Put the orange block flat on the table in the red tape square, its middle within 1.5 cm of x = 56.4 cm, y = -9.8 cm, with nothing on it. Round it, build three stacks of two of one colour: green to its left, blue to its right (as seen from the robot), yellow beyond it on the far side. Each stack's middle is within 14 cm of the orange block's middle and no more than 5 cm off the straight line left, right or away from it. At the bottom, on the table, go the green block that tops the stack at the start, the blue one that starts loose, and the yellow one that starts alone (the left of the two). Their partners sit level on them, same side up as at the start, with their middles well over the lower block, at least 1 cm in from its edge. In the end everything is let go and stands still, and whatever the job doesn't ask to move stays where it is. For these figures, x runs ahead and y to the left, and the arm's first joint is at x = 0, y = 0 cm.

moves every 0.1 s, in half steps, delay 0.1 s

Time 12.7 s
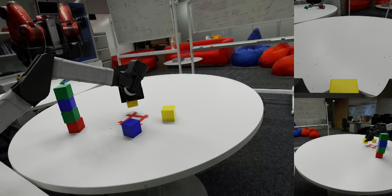C519 R467569450476534591597504524047

R501504502
R501504502
R503502503
R501502502
R503482497502514499490
R507462489502530499490
R516450479503544497490
R532434481508550492490
R550444482509554490490
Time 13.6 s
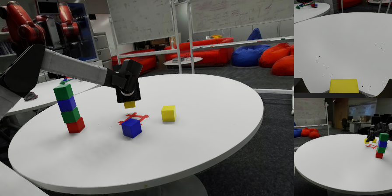C519 R466566445490538592599506509047

R559466478509556490490
R565498480508558494490
R565522482505558497490
R564534494504558499490
R563536504505558497490
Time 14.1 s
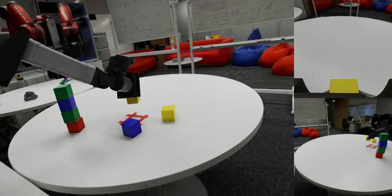C519 R474564441521538590597502476047

R554542516507556496490
R540556521507552498490
R529572514503544503490
R521588506500532506490
R518590496498524508490
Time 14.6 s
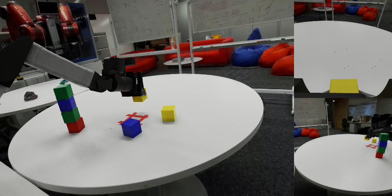C519 R480565446546533583588499452047

R515582498498516506490
R513572499501512504490
R510566501501510504490
R510562503501508502490
R507560504501506502490
